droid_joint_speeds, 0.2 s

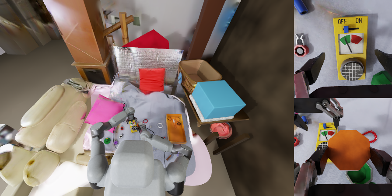R joints -23 62 -42 104 81 -28 59, 525 41 145, 67 22 -71, 32 -95 0, 70. L joints -5 -66 54 -62 -148 28 -71, 589 149 75, 6 3 -100, 36 -93 0, 89. Camera -60 -49 1330, 65 2 -76, 5 -100 2

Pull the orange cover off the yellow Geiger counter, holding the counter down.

[-0.02, -0.66, 0.05, 0.28, 0.03, 0.07, -0.39, 0.71, 0.06, 0.31, 0.18, -0.50, 0.88, -0.60, 0.45, 0.54]
